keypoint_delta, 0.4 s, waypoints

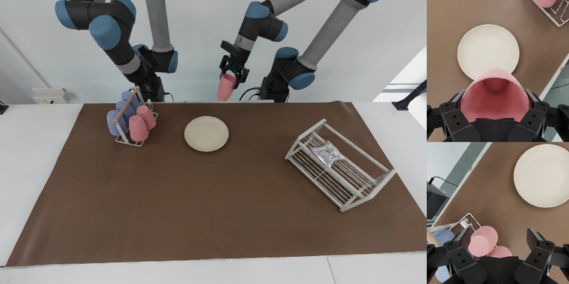R -243 534 605, 16 96 22, 60 8 -79, 78. L 79 553 704, -31 92 -26, -64 0 77, 75. Camera 801, 2 82 57, 100 -2 0

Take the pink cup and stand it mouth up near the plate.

R506541584397504408402491399 L536580531601519531550520592
